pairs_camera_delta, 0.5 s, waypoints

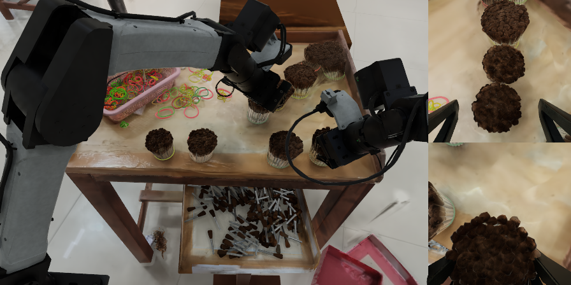R 240 12 629, -20 20 96, 89 -38 26, 59. L 111 -115 680, 44 15 88, 72 54 -45, 95. Camera 554, -3 -61 -79

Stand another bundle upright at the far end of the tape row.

R: position x=+2 y=+5 z=+1 rotation rx=-0.4 ry=+0.7 rz=+0.0 grip=-25 | L: position x=-1 y=+1 z=+3 rotation rx=+0.0 ry=-0.9 rz=-0.4 grip=+1
